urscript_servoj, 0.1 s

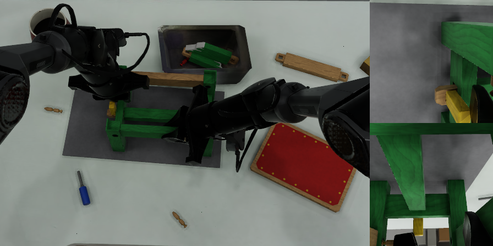R joints 31 143 -77 89 33 45, 337 57 88, 5 69 -72, -100 7 -1, 14. L joints -16 134 -81 -11 33 -5, 413 155 90, 13 -18 -97, -6 -98 18, 16. Camera -23 23 955, 40 1 -92, 2 -100 0
servoj([0.5325, 2.4877, -1.3359, 1.5605, 0.5721, 0.7889]) # right
rq_move(218) # right
servoj([-0.2740, 2.3415, -1.4052, -0.1863, 0.5721, -0.0912]) # left
rq_move(215) # left

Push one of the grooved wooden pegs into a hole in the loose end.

servoj([0.5267, 2.4953, -1.3322, 1.5420, 0.5703, 0.7997]) # right
rq_move(255) # right
servoj([-0.2834, 2.2971, -1.3069, -0.2065, 0.4856, -0.0822]) # left
rq_move(249) # left
